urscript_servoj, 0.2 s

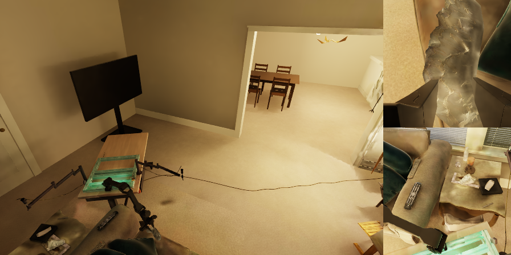R joints 51 165 102 13 3 4, 379 461 70, 45 47 -76, 72 -69 0, 28. Camera 1518 727 1856, -86 8 -51, 10 100 0
servoj([0.8975, 2.8720, 1.7805, 0.2243, 0.0539, 0.0686])
rq_move(172)

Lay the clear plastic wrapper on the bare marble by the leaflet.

servoj([0.8979, 2.8536, 1.7591, 0.2263, 0.0565, 0.0707])
rq_move(184)
